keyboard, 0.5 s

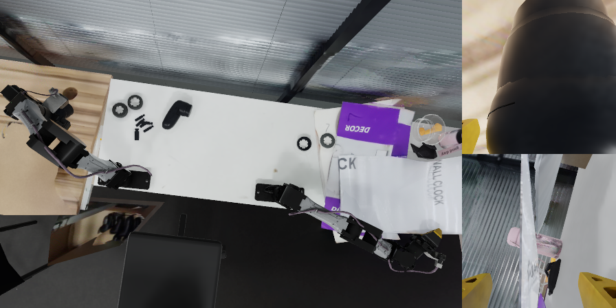R 919 1325 -183, 69 -17 70, 29 96 -5, 63. L -584 1350 251, -1 100 0, 84 1 -54, 92. Camera 1390, 8 99 9, 100 -8 0

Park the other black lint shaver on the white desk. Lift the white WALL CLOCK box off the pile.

R> f1 x1 L> s1
